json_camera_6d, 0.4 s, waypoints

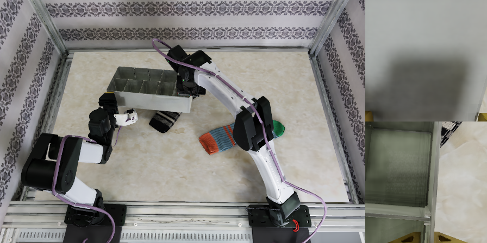R 32 -108 1021, 4 20 98, 100 4 -4, 5. L -261 -71 1020, -1 -72 70, 0 70 72, 64. Camera 966, -2 -49 -87
{"right": {"position": [0.032, -0.108, 1.021], "rotation": [0.052, -0.980, 0.193, 0.998, 0.044, -0.045], "gripper": 0.005}, "left": {"position": [-0.261, -0.071, 1.020], "rotation": [1.000, -0.004, 0.010, -0.004, 0.697, 0.717], "gripper": 0.064}}

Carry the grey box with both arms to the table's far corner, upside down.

{"right": {"position": [0.021, -0.110, 1.014], "rotation": [0.015, -0.989, 0.150, 0.999, 0.010, -0.035], "gripper": 0.000}, "left": {"position": [-0.262, -0.077, 1.008], "rotation": [1.000, 0.007, -0.012, 0.004, 0.658, 0.753], "gripper": 0.064}}
